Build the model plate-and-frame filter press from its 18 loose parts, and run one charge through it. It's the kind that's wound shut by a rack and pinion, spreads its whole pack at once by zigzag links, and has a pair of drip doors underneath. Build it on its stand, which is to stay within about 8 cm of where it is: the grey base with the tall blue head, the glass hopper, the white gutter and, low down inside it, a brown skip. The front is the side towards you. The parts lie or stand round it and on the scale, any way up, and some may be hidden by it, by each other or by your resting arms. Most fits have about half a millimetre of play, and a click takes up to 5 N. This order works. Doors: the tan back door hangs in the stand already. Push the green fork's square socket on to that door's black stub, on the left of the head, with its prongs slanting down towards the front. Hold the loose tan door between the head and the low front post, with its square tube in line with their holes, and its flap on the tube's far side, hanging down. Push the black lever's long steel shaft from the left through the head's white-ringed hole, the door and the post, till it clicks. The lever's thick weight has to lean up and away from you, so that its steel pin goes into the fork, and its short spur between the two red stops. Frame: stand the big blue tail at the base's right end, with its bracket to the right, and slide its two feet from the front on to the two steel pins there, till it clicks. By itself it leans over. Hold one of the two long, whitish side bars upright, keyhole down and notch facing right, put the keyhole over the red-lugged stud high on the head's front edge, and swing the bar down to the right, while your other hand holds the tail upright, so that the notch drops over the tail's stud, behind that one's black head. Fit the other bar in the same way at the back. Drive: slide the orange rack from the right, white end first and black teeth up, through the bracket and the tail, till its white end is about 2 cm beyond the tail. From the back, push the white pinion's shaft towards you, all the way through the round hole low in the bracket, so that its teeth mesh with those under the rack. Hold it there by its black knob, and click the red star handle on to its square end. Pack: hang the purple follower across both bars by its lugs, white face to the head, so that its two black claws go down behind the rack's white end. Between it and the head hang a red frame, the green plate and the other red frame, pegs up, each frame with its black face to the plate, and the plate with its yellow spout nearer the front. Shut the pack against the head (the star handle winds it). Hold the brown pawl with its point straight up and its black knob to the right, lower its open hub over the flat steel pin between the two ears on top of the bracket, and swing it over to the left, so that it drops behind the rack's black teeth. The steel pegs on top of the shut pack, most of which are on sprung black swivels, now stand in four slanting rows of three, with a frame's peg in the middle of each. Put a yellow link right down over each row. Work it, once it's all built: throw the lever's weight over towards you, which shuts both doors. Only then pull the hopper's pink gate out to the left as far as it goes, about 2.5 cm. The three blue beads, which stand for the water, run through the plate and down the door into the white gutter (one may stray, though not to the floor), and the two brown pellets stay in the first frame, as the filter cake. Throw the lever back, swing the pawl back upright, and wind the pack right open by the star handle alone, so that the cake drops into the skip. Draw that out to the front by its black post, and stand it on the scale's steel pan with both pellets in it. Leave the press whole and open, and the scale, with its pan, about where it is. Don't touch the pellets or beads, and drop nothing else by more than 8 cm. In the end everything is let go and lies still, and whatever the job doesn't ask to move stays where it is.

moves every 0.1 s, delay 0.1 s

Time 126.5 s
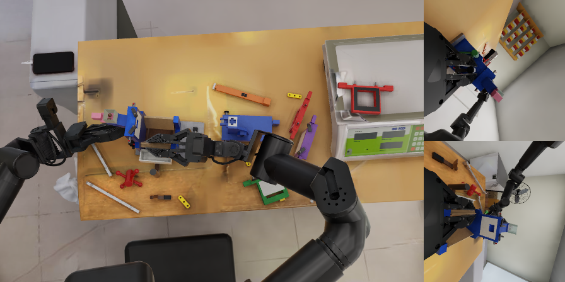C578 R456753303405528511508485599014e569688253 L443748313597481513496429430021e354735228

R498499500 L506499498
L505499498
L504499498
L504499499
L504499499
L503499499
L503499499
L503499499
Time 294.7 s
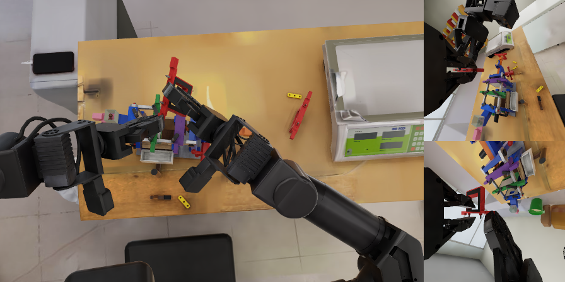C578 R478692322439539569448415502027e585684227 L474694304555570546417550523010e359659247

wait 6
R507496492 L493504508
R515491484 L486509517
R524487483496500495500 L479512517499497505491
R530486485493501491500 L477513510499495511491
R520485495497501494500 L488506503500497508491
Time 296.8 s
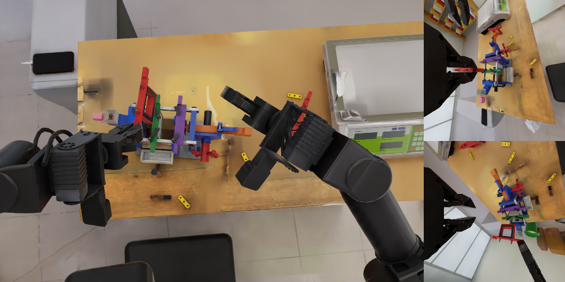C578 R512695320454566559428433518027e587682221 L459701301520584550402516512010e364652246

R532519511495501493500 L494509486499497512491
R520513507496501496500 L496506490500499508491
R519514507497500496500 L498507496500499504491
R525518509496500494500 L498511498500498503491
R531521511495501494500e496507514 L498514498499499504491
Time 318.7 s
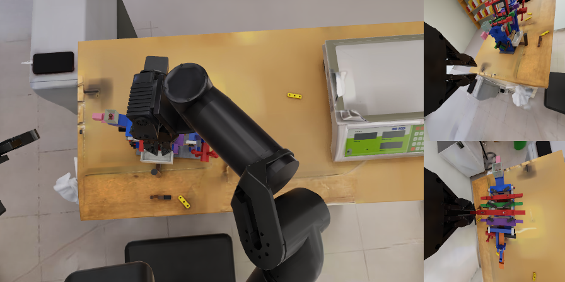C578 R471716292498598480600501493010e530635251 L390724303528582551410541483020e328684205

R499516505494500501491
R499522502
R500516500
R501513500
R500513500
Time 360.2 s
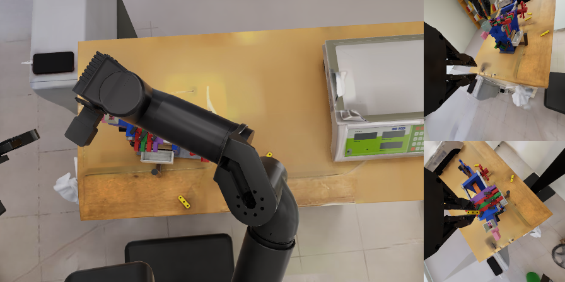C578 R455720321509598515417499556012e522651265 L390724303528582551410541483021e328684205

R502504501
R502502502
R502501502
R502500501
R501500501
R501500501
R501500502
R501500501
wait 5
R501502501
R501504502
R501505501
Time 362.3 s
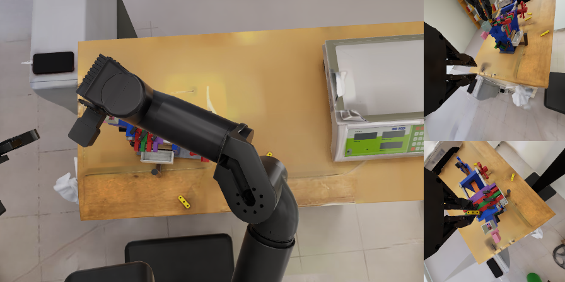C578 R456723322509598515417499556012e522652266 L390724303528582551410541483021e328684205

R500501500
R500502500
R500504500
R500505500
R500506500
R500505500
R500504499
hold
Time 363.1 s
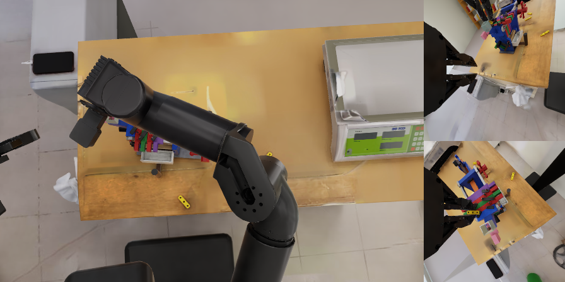C578 R456725322509598515417499556012e522653266 L390724303528582551410541483021e328684205

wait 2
R500502500
R500503500
R500504500
R500504500
R500503500500500500514
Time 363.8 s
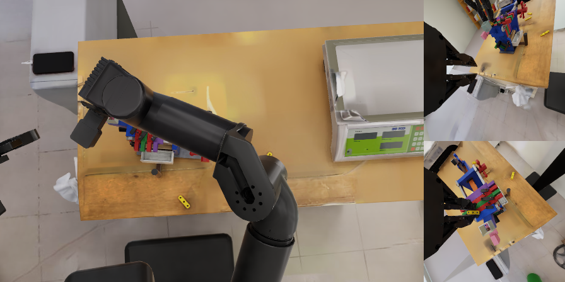C578 R455727322509598515417499556012e522653266 L390724303528582551410541483021e328684205

R500501500500500500508
R500500500500500500506
hold
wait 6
R499489498
R498477497
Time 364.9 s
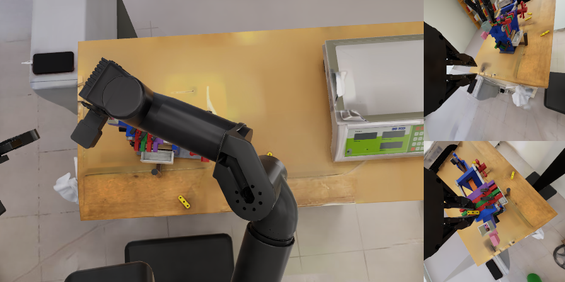C578 R456727322509598515417500556019e523653266 L390724303528582551410541483021e328684205

R515470493
R533470490
R539482486500500500509
R534494483500500500509
R533500481500500499508
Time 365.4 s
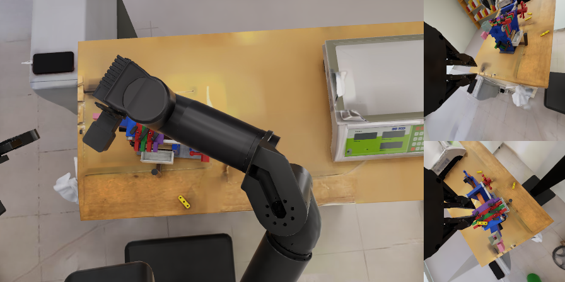C578 R467717317509599514417500556022e533649261 L390724303528582551410541483021e328684205

R520499490
R519502489
R525506484
R531507481
R519504489
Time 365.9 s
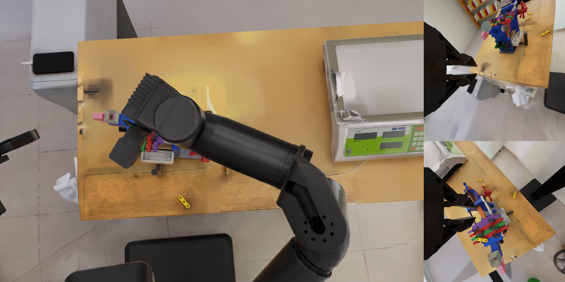C578 R480719309510598514417500556027e547648255 L390724303528582551410541483021e328684205

R518506489
R524509485
R530511481
R518506489
R517508489499500501500
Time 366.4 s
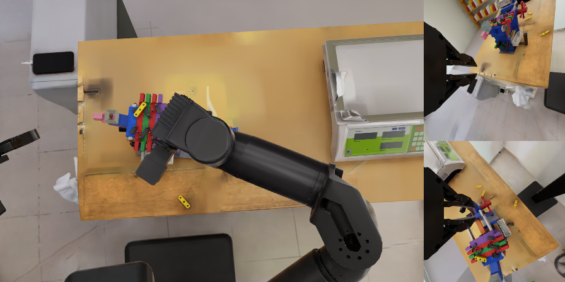C578 R492723303510598514417500556027e559651248 L390724303528582551410541483021e328684205

R524512486
R530515483499501501500
R517508489
R517509489499501501500
R524514487499500501500
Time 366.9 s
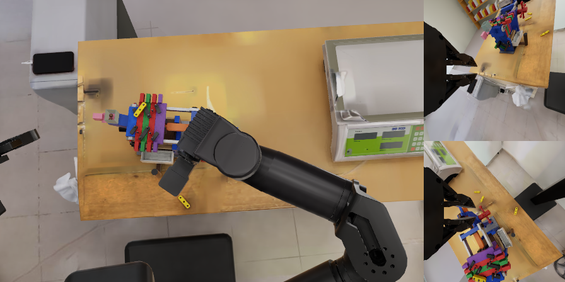C578 R501728297509599513418500557027e568656243 L390724303528582551410541483021e328684205

R530518484497501502500
R517511489
R517511491498501501500
R524515490499501501500
R529520488497502502500
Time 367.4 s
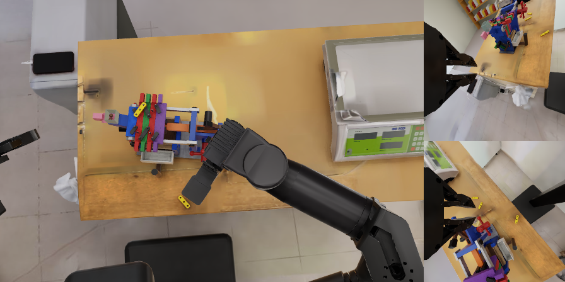C578 R513735292507599511418500558027e578665234 L390724303528582551410541483021e328684205

R517512492
R517513494498502502500
R524518495498502502500
R529524493497502502500
R517515495
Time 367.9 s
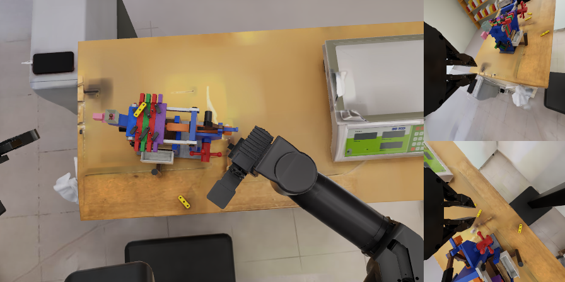C578 R525743288504600507420499560027e585676226 L390724303528582551410541483021e328684205

R516515499497502502500
R522520503497502502500
R528526504497503502500
R523524509497502502500
R518521513497502502500
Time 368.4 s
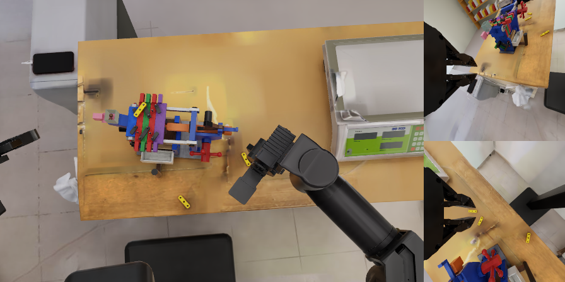C578 R536753289501600503421499562027e587682221 L390724303528582551410541483021e328684205

R515517513
R512514510
R509510508
R505506505499500500500
R503506503
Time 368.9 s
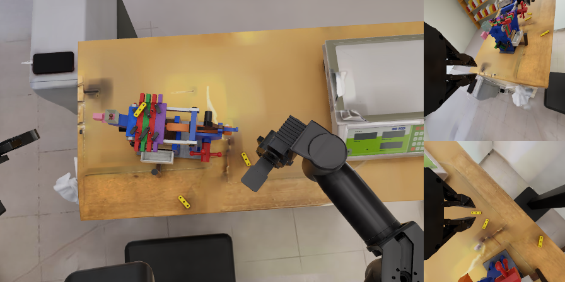C578 R542760295500600501422499563027e586681224 L390724303528582551410541483021e328684205

R501508502
R501508502
R501507502
R501506502
R501506501
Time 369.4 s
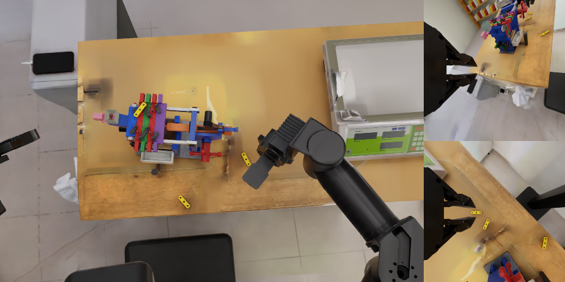C578 R542763296500600501422500563027e585681226 L390724303528582551410541483021e328684205

R501506501
R501504501
R500502501
hold
Re500505500
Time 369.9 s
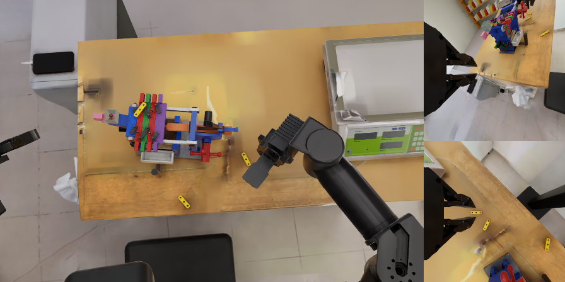C578 R543765297500600501422500563027e585681227 L390724303528582551410541483021e328684205

Re500505500
hold
hold
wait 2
R501508500500501501500
R502515501
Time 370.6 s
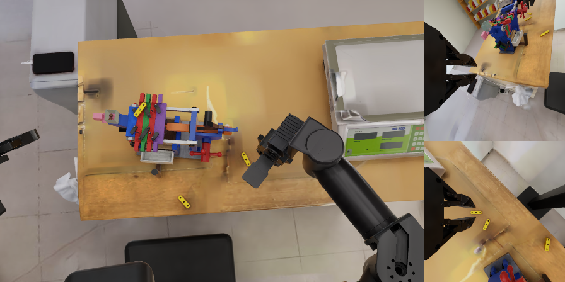C578 R543766297500600501422499563027e585682227 L390724303528582551410541483021e328684205

R502517500
R500514499
R499511499
R500509499
R500508500
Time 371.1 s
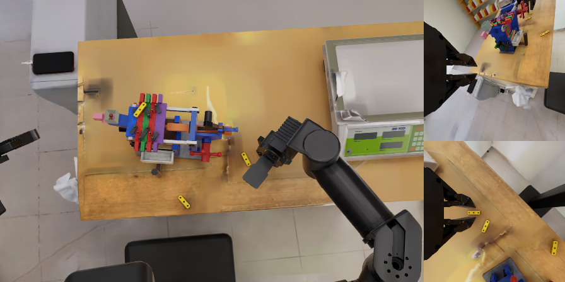C578 R543772297499600501423499564027e585682228 L390724303528582551410541483021e328684205

R500507500
R499505500
R499505500
R500506500
R500505500
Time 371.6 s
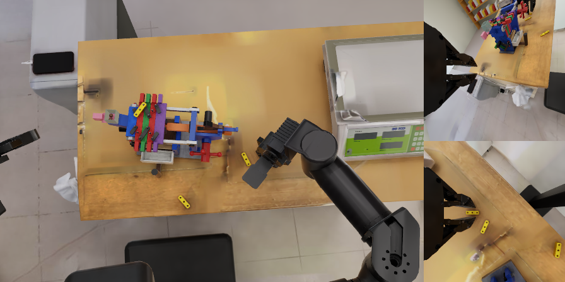C578 R543775297499600501423499564027e585683229 L390724303528582551410541483021e328684205

R500503500500500500472
R499501500500500500472
R499501500500500500481
R499501500500500500489
R499501500500500500489
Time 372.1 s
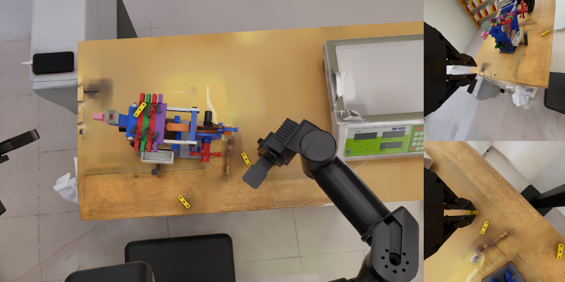C578 R543776297499600501423499564012e584683229 L390724303528582551410541483021e328684205

R499501500500500500489
R499501499
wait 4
R500489499
R500477499
R488466492
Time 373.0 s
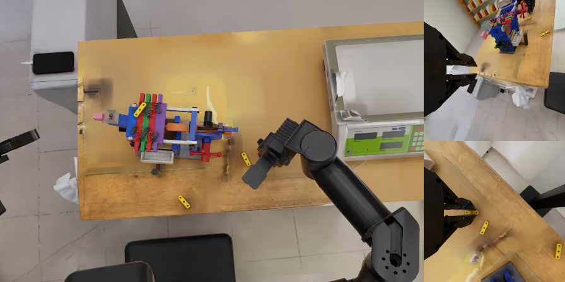C578 R543773296500600500423500564012e585683228 L390724303528582551410541483021e328684205

R475461483
R465458485
R462456493
R461456499
R460457502
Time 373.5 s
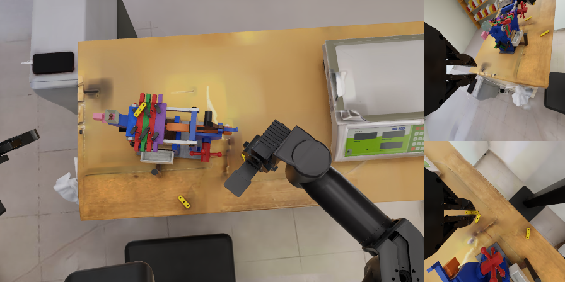C578 R529755290499600499424500565012e585680226 L390724303528582551410541483021e328684205

R460458505e486481524
R460458507e483481526
R457461508
R458461510
R458461513501498500490
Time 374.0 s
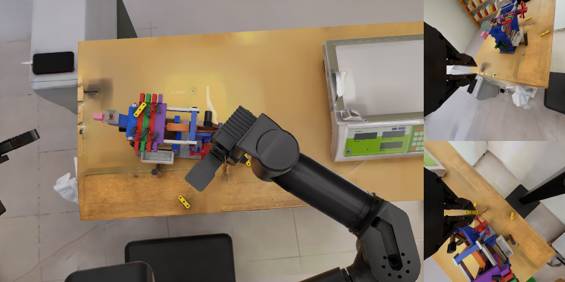C578 R509735292499600500423499564012e576669238 L390724303528582551410541483021e328684205

R458461515
R458464517501498499490
R457465518501497499490
R461472518
R467479517500498500490
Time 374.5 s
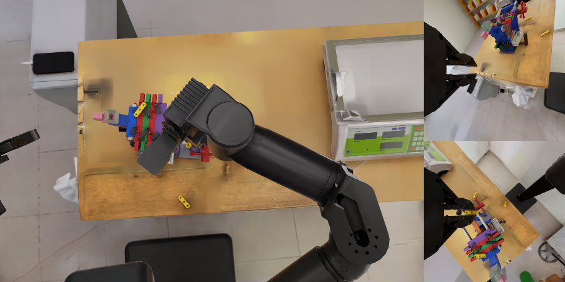C578 R488717300499600500421499562012e560656251 L390724303528582551410541483021e328684205

R470483515500498500490
R481489509
R481492511500498500490
R476493518
R470492521500497500490e463492513
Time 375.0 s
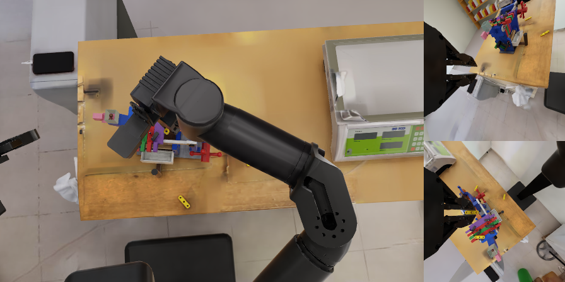C578 R475711307500600501420499560012e547652258 L390724303528582551410541483021e328684205

R482495512e476491505
R488504516
R487511521500499500490
R486514520
R489512516
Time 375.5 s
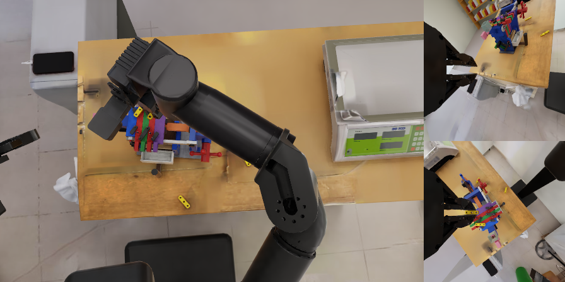C578 R466712316499600500418499557012e535652263 L390724303528582551410541483021e328684205

R493506510
R497508506e491498501
R499510504e494497500
R501509504
R499506503
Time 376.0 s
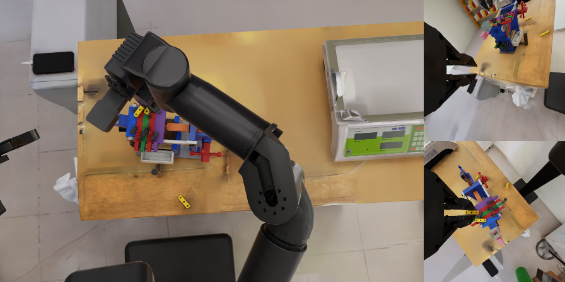C578 R464717320499600500418499557012e530653265 L390724303528582551410541483021e328684205

R499504502
R500505501
R500505501
R500506500
R500506500
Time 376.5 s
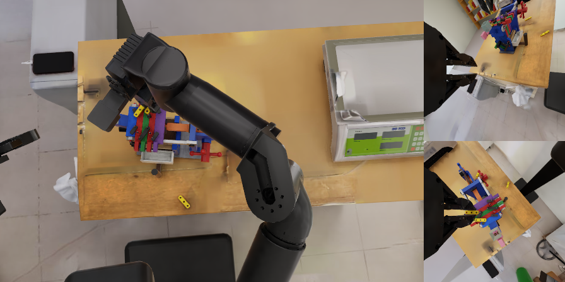C578 R463720321499600500418499557012e529654266 L390724303528582551410541483021e328684205

R500505499e497496499
R500502500e497495498
hold
hold
hold
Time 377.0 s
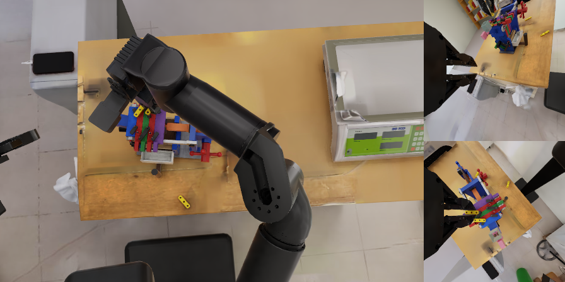C578 R463722321499600500418500557012e529654265 L390724303528582551410541483021e328684205

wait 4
R500502499
R500505499
R500506499
R500506500
R501504500
R501502500
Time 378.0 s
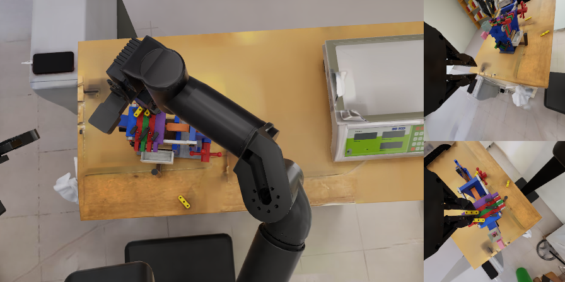C578 R463723320499600500418499557012e529654265 L390724303528582551410541483021e328684205

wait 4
R501502500
R501503500
R500504500
R500505500
R500505500
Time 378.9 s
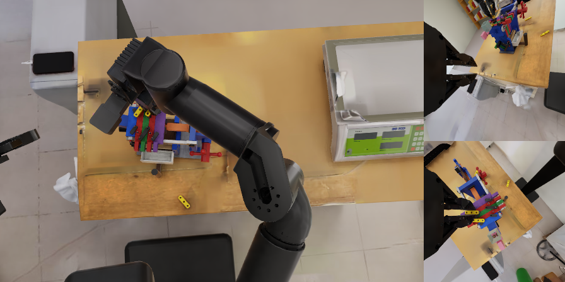C578 R463724321499600500418499557012e529654266 L390724303528582551410541483021e328684205

R501506500
R501504500
hold
hold
hold
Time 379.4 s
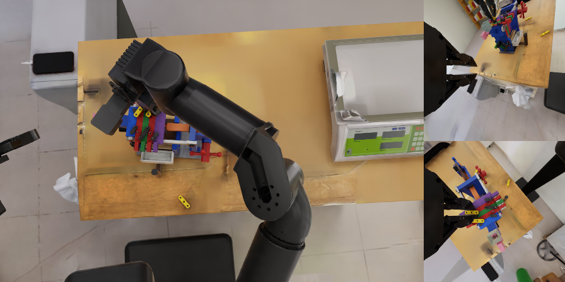C578 R463726321499600500418499557012e529655266 L390724303528582551410541483021e328684205

R500502500
R500503500
R500504499
R500504499
R500502500500499499514
R500501500500499499508
R500500500500500500506
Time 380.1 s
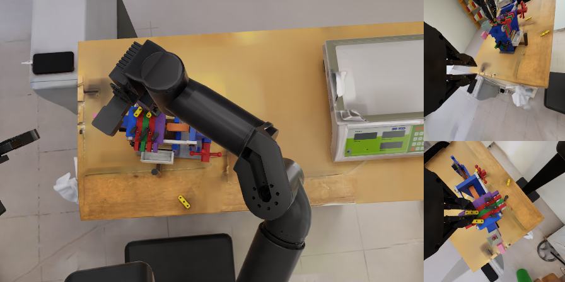C578 R463728321500600500417500556015e529655266 L390724303528582551410541483021e328684205

hold
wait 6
R500487500
R500474499
R505464490502491501500
R511461480503483501500
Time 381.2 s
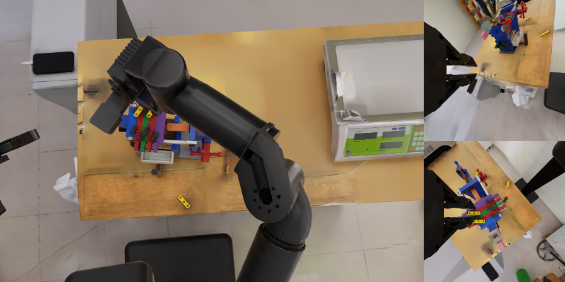C578 R464722319500600500416500555018e530653265 L390724303528582551410541483021e328684205

R516475473503482501509
R515491470503482502509
R510500479501488501508
R509504480501489501500
R511510473502485500500
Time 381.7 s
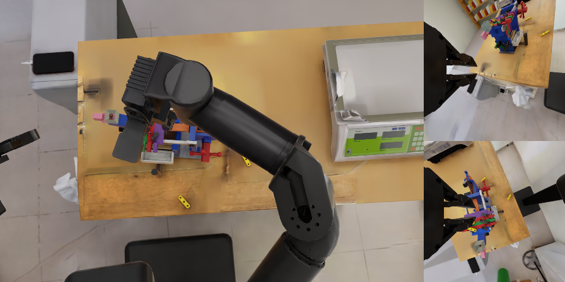C578 R470714308497600503405496532026e541650259 L390724303528582551410541483021e328684205

R510509476502487500500
R509511477502488501500
R511516474502486501500
R511516474502487500500
R510517475502487500500
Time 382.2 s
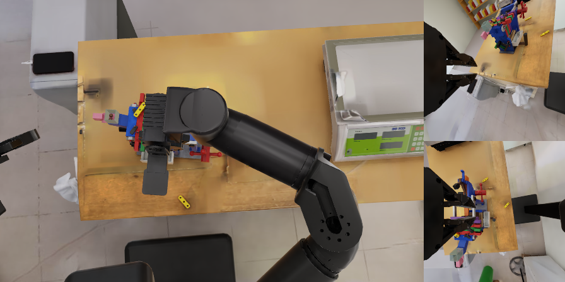C578 R475721295495600506400495506027e553653255 L390724303528582551410541483021e328684205

R510520474502486500500
R509520475501487500500e518516496
R508522475501487500500e517518497
R508524474502486500500
R507523474502487500500
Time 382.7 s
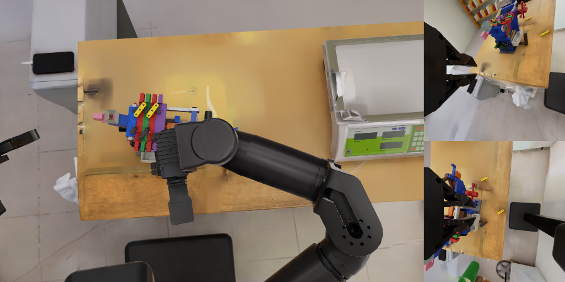C578 R480731283493599508402495482027e561659252 L390724303528582551410541483021e328684205

R507524475502487500500
R507526475502486500500
R507525476501487500500
R505526478501487500500e508520501
R504529478502486499500e506522503
